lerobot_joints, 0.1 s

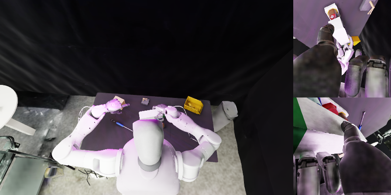R joints 62 -46 19 103 -94 21 -22, 440 -42 136, -8 34 -94, -98 -20 1, 63, tips -52 -60 200, -51 -139 201, -25 -78 97, -4 -80 91, 14 -84 82. L joints 46 -81 44 109 -122 -14 31, 426 219 266, 35 -33 -88, 57 -67 48, 79, tips -53 59 195, -55 153 195, -22 83 95, -3 85 90, 15 90 78. Camera -93 -1 1357, 50 3 -87, 4 -100 -1
{"right_j1.pos": 61.8, "right_j2.pos": -46.1, "right_j3.pos": 19.1, "right_j4.pos": 102.8, "right_j5.pos": -94.2, "right_j6.pos": 20.9, "right_j7.pos": -22.4, "right_grip.pos": 65, "right_thumb_x.pos": -51.8, "right_thumb_y.pos": -60.3, "right_thumb_z.pos": 200.3, "right_index_x.pos": -51.3, "right_index_y.pos": -139.2, "right_index_z.pos": 200.9, "right_middle_x.pos": -25.4, "right_middle_y.pos": -78.4, "right_middle_z.pos": 96.9, "right_ring_x.pos": -4.4, "right_ring_y.pos": -80.0, "right_ring_z.pos": 90.5, "right_little_x.pos": 14.1, "right_little_y.pos": -84.4, "right_little_z.pos": 81.8, "left_j1.pos": 46.3, "left_j2.pos": -81.5, "left_j3.pos": 43.7, "left_j4.pos": 109.2, "left_j5.pos": -122.1, "left_j6.pos": -13.7, "left_j7.pos": 31.4, "left_grip.pos": 82, "left_thumb_x.pos": -53.4, "left_thumb_y.pos": 58.8, "left_thumb_z.pos": 195.3, "left_index_x.pos": -54.6, "left_index_y.pos": 153.2, "left_index_z.pos": 194.7, "left_middle_x.pos": -22.2, "left_middle_y.pos": 83.3, "left_middle_z.pos": 95.4, "left_ring_x.pos": -3.1, "left_ring_y.pos": 84.9, "left_ring_z.pos": 89.6, "left_little_x.pos": 15.3, "left_little_y.pos": 90.0, "left_little_z.pos": 78.1}

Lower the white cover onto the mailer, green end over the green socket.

{"right_j1.pos": 60.9, "right_j2.pos": -45.5, "right_j3.pos": 18.3, "right_j4.pos": 101.4, "right_j5.pos": -95.5, "right_j6.pos": 19.6, "right_j7.pos": -21.3, "right_grip.pos": 50, "right_thumb_x.pos": -51.8, "right_thumb_y.pos": -60.3, "right_thumb_z.pos": 200.3, "right_index_x.pos": -51.1, "right_index_y.pos": -138.6, "right_index_z.pos": 200.9, "right_middle_x.pos": -25.4, "right_middle_y.pos": -78.4, "right_middle_z.pos": 96.9, "right_ring_x.pos": -4.4, "right_ring_y.pos": -79.9, "right_ring_z.pos": 90.6, "right_little_x.pos": 14.0, "right_little_y.pos": -84.6, "right_little_z.pos": 81.7, "left_j1.pos": 46.3, "left_j2.pos": -81.5, "left_j3.pos": 43.7, "left_j4.pos": 109.2, "left_j5.pos": -122.1, "left_j6.pos": -13.7, "left_j7.pos": 31.4, "left_grip.pos": 85, "left_thumb_x.pos": -53.2, "left_thumb_y.pos": 59.4, "left_thumb_z.pos": 195.4, "left_index_x.pos": -54.4, "left_index_y.pos": 152.7, "left_index_z.pos": 194.7, "left_middle_x.pos": -22.2, "left_middle_y.pos": 83.3, "left_middle_z.pos": 95.4, "left_ring_x.pos": -3.1, "left_ring_y.pos": 84.9, "left_ring_z.pos": 89.6, "left_little_x.pos": 15.3, "left_little_y.pos": 90.0, "left_little_z.pos": 78.1}
